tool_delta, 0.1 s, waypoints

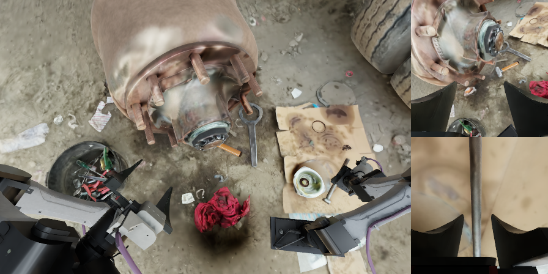R 617 1001 113, 29 88 39, 80 0 -60, 50. L -128 409 57, 55 25 79, 65 47 -60, 87. Camera 1042, -4 94 34, 100 4 0

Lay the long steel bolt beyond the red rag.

R490498510502499500499 L500500500500499501500
